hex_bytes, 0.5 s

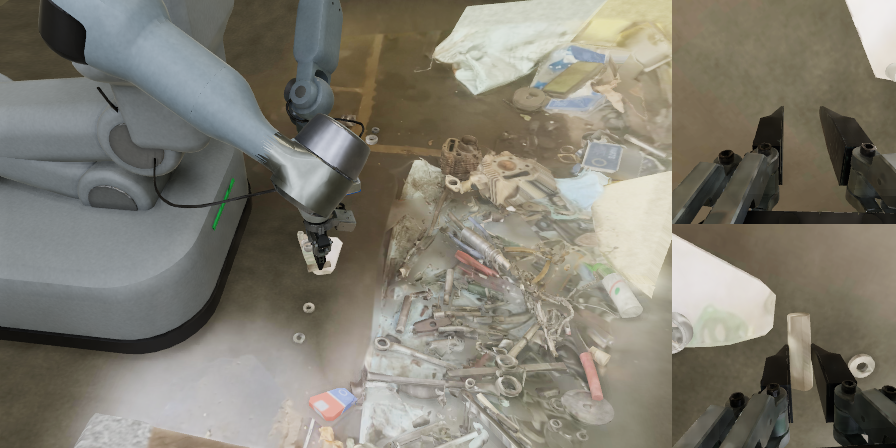R -48 936 826, 0 100 -1, 31 -1 -95, 16. L -61 936 1045, 0 100 0, -62 0 -78, 25. Camera 1000, -1 70 71, 100 1 0

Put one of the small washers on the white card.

8CA48383E80780AAEBFFF7224977CA80480667DBBC
